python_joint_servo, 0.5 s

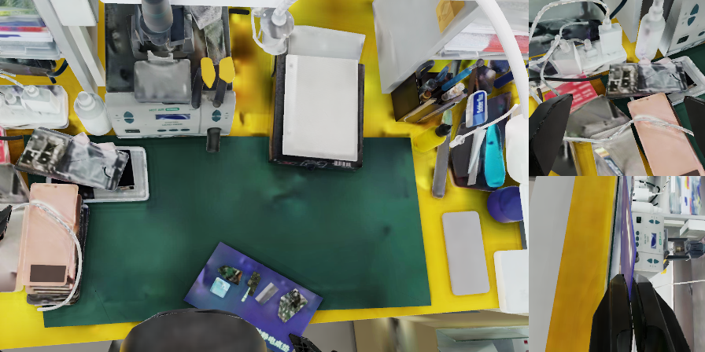R joints 29 -41 22 20 -98 -11 -78, 34 -161 15, 67 74 -9, 4 8 100, 2. L joints -6 49 55 -43 2 85 -82, 226 288 184, 78 -27 -56, -33 -94 -1, 82. Camera 145 18 846, 19 -15 -97, 1 -99 15
right.servo_j([0.513, -0.711, 0.392, 0.354, -1.708, -0.199, -1.364])
right.gripper.move(0.002)
left.servo_j([-0.110, 0.853, 0.957, -0.743, 0.038, 1.480, -1.439])
left.gripper.move(0.082)

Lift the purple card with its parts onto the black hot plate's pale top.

right.servo_j([0.614, -0.778, 0.359, 0.209, -1.636, -0.217, -1.331])
right.gripper.move(0.001)
